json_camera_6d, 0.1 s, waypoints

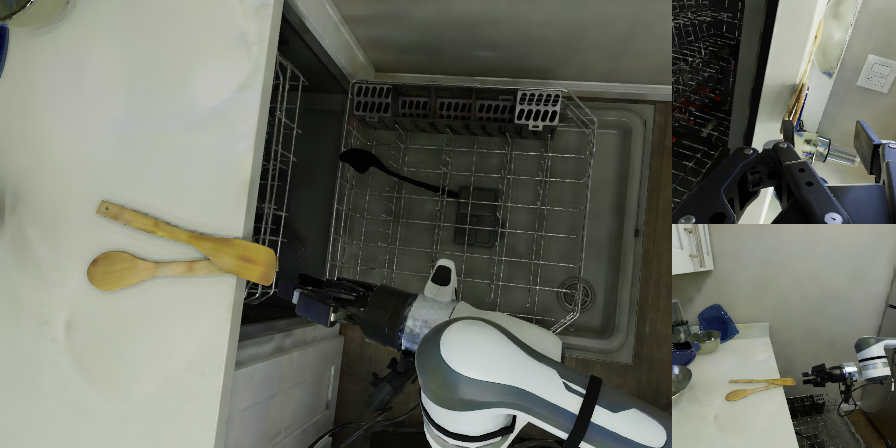R -54 82 860, -87 -24 42, -46 11 -88, 48. Camera 856, -25 -9 -96
{"arm": {"position": [-0.054, 0.082, 0.860], "rotation": [-0.167, 0.963, 0.209, -0.458, 0.112, -0.882], "gripper": 0.048}}

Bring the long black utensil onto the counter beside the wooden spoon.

{"arm": {"position": [-0.051, 0.083, 0.857], "rotation": [-0.281, 0.950, 0.138, -0.353, 0.031, -0.935], "gripper": 0.048}}
